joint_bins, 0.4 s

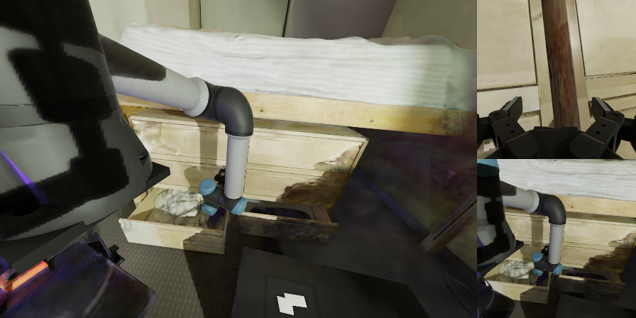R joints -186 18 74 -109 87 188, 666 75 -681, 96 -5 29, -2 -99 -12, 85. Camera -62 -218 -172, 82 31 -48, 39 -92 7

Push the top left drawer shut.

129 133 119 126 134 129 255
